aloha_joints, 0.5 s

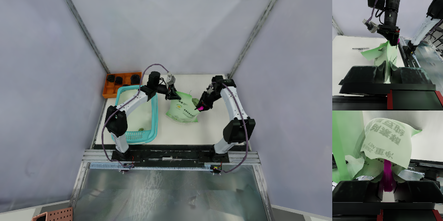R joints 4 94 91 -83 -31 28, 263 -185 228, 4 53 -85, -38 -78 -50, 20. L joints -31 106 88 -3 67 10, 323 -66 278, -16 -98 -13, -98 14 17, 10. Camera -162 -7 970, 49 3 -87, 2 -100 -3
[-0.539, 1.846, 1.535, -0.052, 1.176, 0.169, 0.12, 0.074, 1.638, 1.596, -1.450, -0.549, 0.492, 0.23]

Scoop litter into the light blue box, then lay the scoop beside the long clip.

[-0.548, 1.856, 1.543, -0.040, 1.143, 0.198, 0.00, 0.007, 1.618, 1.490, -1.364, -0.616, 0.885, 0.00]
